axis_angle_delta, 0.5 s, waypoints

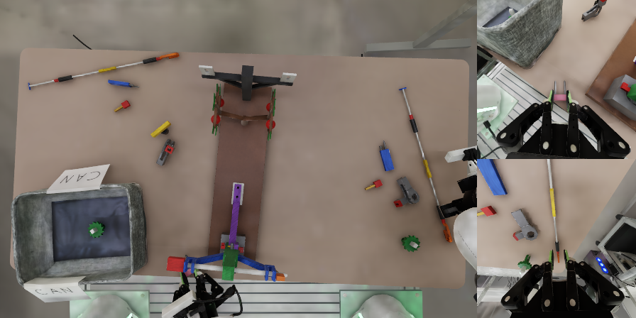R 347 -508 58, -25 -7 -96, 28 -96 0, 29. L 180 138 15, 59 34 -73, 50 -87 0, 31. Camera 455 -8 852, 2 2 -100, -1 -100 -2

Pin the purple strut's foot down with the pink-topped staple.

right position: 0.0 0.0 0.0; rotation: 0.60 -0.80 0.09 0.1; gripper: 2.9
left position: 0.0 0.2 1.8; rotation: -0.80 0.37 0.47 0.1; gripper: 0.0
